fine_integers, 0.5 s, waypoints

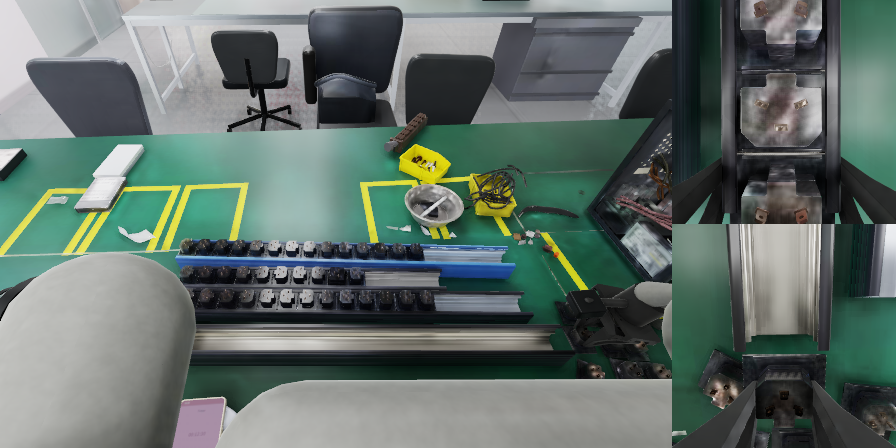R 348 -414 75, 1 27 -96, 100 -1 0, 32. L 350 478 48, -1 -43 -90, -100 0 1, 62. Base. Camera 62 60 670, 70 0 -72, 0 -100 0
34809,-41425,7472,-20849,-20680,-2914,3181,35015,47841,4813,19668,-19723,4387,6169,0,0,0

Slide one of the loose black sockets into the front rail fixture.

34751,-40656,7726,-20849,-20684,-2919,0,35169,47792,5007,19659,-19758,4486,2130,0,0,0
